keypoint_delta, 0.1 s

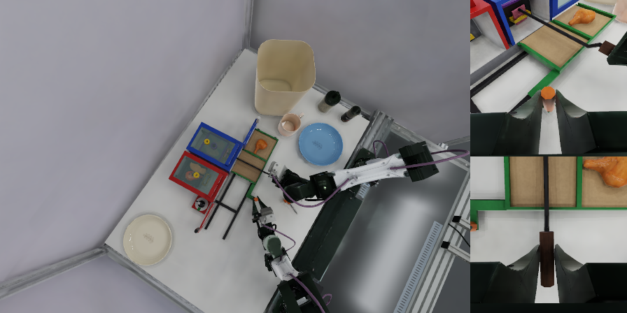R 168 915 79, -63 69 36, 46 -4 89, 18. L 85 923 -11, -26 14 96, 96 1 26, 16. Camera 986, 0 98 18, 100 0 0

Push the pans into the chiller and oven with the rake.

R483492503502495510485498478 L503500507499505499512506504
